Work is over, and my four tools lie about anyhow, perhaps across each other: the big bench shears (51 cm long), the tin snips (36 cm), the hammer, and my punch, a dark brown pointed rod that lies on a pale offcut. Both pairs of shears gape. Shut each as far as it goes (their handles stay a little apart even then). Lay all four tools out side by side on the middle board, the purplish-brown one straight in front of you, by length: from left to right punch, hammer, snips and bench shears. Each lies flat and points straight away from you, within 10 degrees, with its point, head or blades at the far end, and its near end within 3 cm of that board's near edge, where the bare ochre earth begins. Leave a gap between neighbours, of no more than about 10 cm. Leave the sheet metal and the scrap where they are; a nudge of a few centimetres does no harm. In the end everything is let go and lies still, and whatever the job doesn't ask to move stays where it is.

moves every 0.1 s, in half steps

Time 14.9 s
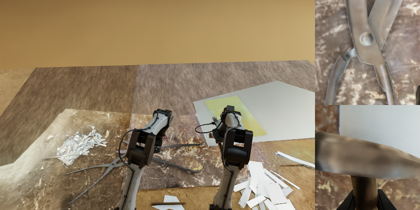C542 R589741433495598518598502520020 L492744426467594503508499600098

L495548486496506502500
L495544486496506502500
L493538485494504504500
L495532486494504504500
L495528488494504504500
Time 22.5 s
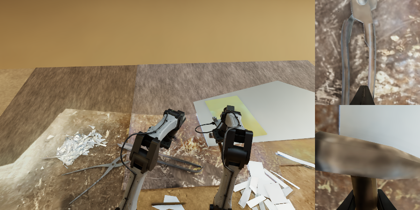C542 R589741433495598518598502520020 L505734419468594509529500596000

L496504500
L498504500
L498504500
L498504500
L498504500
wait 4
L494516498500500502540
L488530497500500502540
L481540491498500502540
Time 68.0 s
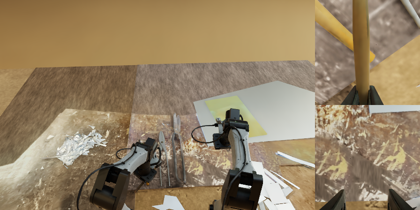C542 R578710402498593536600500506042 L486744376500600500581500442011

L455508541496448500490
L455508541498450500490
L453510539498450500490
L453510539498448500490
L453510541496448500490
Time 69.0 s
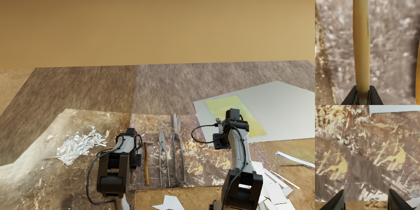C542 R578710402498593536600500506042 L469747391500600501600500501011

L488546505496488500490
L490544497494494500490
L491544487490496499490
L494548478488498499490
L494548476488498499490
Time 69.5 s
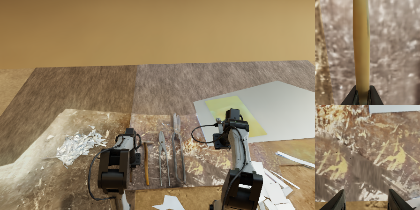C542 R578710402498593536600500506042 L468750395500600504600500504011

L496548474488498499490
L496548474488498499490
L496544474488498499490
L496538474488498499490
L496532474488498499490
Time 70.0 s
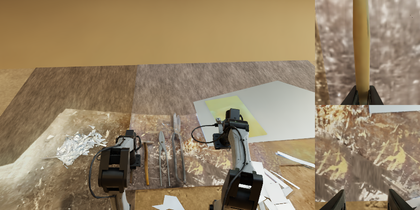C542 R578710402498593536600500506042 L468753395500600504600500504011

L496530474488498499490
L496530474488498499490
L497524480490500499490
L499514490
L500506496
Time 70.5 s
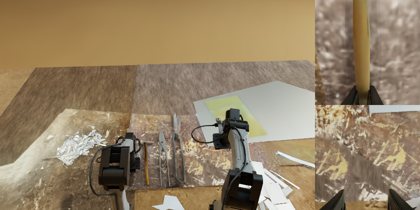C542 R578710402498593536600500506042 L467756392500600499600500505011

hold
hold
hold
hold
L502500500500500500518
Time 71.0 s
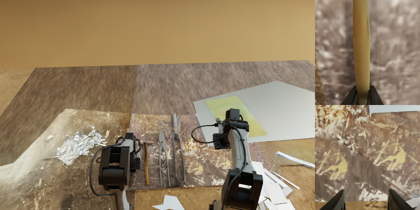C542 R578710402498593536600500506042 L467757391500600499600500505012

L502500500500500500518
L500500500500500500513
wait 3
L500480500
L500460500
L500438506
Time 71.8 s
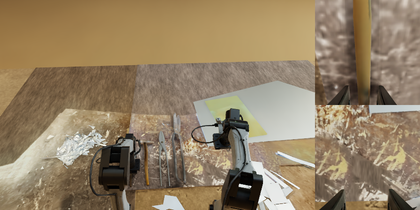C542 R578710402498593536600500506042 L467756388500600493600500505027

L500418524510500501500
L490390533520500501505
L478374531522500502505
L450370531530500500517
L430374531538502503515
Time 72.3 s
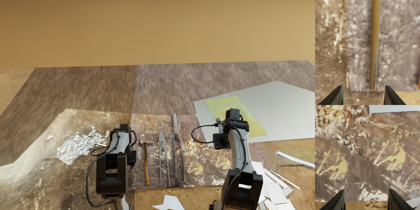C542 R578710402498593536600500506042 L462737390500600500600500507042

L418382524540504503521
L416382520540508503515
L417384518540508505521
L417382516540510505515
L419380514540512505521
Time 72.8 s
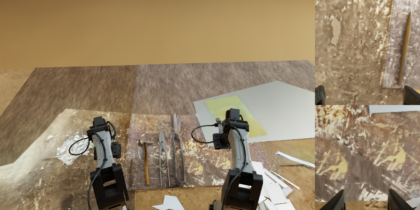C542 R578710402498593536600500506042 L443718392499598521599499511077

L419380514540512505515
L433390513536514504517
L443400512534514504510
L471432512524512504505
L491460511514510503500
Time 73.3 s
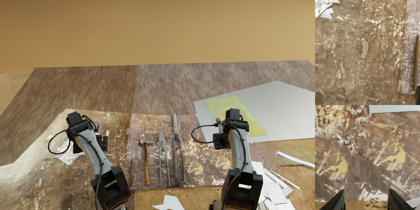C542 R578710402498593536600500506042 L429703393498592538600499508097

L503478508506508500500
L501478508506506500500
L501478508506504500500
L500478506506502502500
L500482504
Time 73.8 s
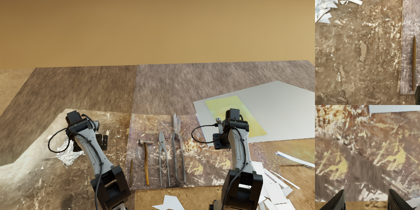C542 R578710402498593536600500506042 L430701394499592540600499505097

L500490502
L500492500
hold
hold
hold
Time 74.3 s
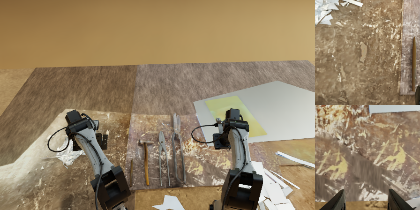C542 R578710402498593536600500506042 L429700394499591541600499505097

hold
hold
hold
hold
hold
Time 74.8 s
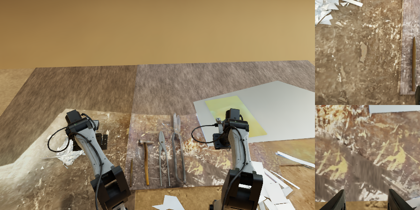C542 R578710402498593536600500506042 L429700394499591541600499505097

hold
hold
hold
hold
hold
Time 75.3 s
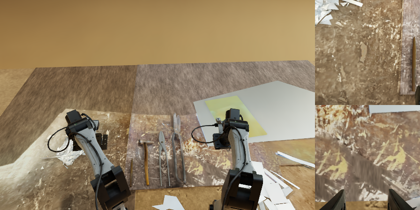C542 R578710402498593536600500506042 L429700394499591541600499505097

done
